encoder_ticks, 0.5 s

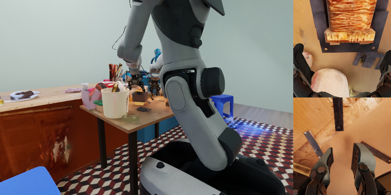R joints -17 -56 -34 -81 89 39 -26, 353 -233 54, 15 -12 -98, -65 -76 0, 31. L joints 61 -85 -39 -77 73 -18 -72, 343 -5 117, 10 -18 -98, -90 -44 -1, 116. Camera -515 811 352, 66 -71 -23, -74 -68 0
1854,1405,1660,1131,3065,2496,1748,31,2745,1082,1602,1172,2874,1849,1225,116

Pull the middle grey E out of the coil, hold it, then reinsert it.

1849,1364,1637,1221,3024,2482,1815,32,2726,1106,1597,1177,2857,1831,1255,76
